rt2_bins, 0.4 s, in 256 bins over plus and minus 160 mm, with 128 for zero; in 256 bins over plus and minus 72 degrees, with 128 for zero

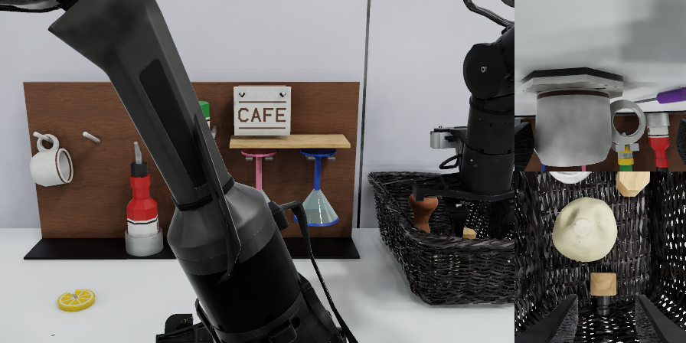R 437 -264 89, 25 -9 -96, -8 -99 7, 41. L 272 33 42, 82 9 -56, -9 100 3, 99. Camera -185 29 355, 96 -2 -28, -2 -100 0

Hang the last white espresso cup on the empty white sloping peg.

0 125 128 140 128 128 128 149 136 130 123 128 128 128 0
